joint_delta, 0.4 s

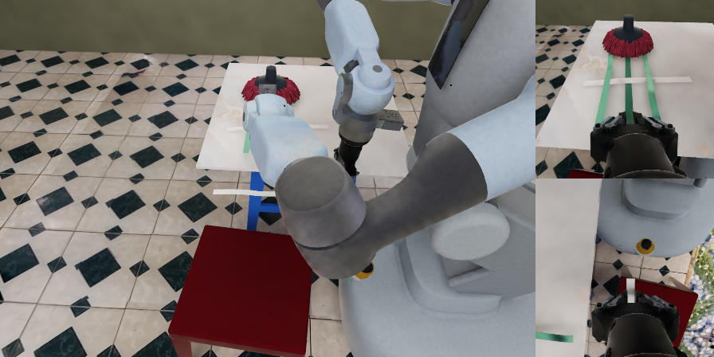R joints 16 55 -82 130 -35 -5 -75, 235 -64 17, 10 1 -100, -13 99 0, 15. L joints -10 -73 67 -88 -57 34 15, 413 -218 42, 3 -66 -75, -100 -4 -1, 16. Camera 367 585 692, 4 -71 -70, -100 -6 0

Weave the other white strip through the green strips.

R552449469532528474527485 L457482546501441509471484
